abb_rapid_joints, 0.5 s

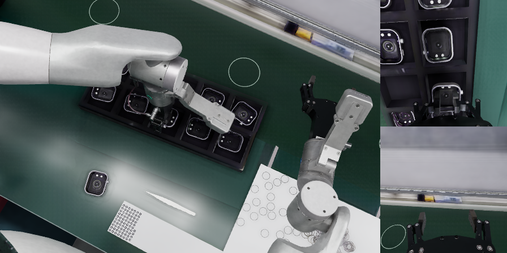R joints -1 8 0 -103 8 29 6, 562 -212 181, 95 15 -29, 15 -99 -1, 71. L joints -70 22 96 -83 -15 62 -54, 404 72 49, 0 0 -100, -100 -8 0, 19. Camera 171 -111 953, 25 13 -96, 46 -89 0
T_ROB_R: MoveAbsJ [-1.2,8.4,0.0,-102.9,8.4,28.5,6.2], vmax, fine, tool0;
T_ROB_R: g_MoveTo 70.6;
T_ROB_L: MoveAbsJ [-70.0,22.2,95.9,-82.8,-15.2,62.2,-54.3], vmax, fine, tool0;
T_ROB_L: g_MoveTo 19.5;

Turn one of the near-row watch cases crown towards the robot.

T_ROB_R: g_MoveTo 67.4;
T_ROB_L: MoveAbsJ [-69.5,21.9,95.5,-82.3,-15.3,62.6,-54.2], vmax, fine, tool0;
T_ROB_L: g_MoveTo 25.5;
